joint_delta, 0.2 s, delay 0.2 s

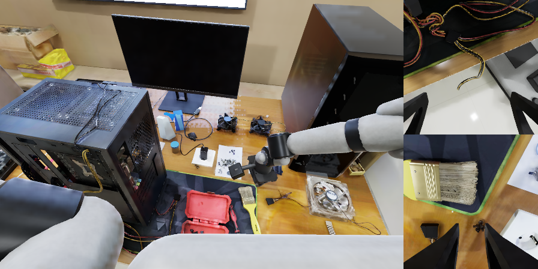R joints -60 28 -96 -79 9 31 -37, 444 -139 49, 1 -1 -100, 98 18 1, 28. L joints 25 127 -49 -120 49 -36 1, 183 398 91, 42 -29 -86, -57 -82 0, 89. Torso joints 709. Base. Camera 64 57 678, 70 0 -72, 1 -100 0

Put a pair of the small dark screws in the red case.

R509503510536487467490501 L500500500500500500500501
